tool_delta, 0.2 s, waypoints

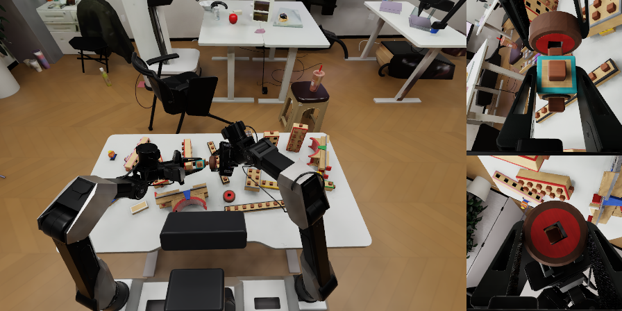R -64 618 461, -63 72 31, 3 41 -91, 52. L -118 618 454, 90 22 37, 7 77 -63, 31. Camera 804, 1 78 63, 100 -1 0

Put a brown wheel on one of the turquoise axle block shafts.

R496501503500500500459 L500500500500500500469
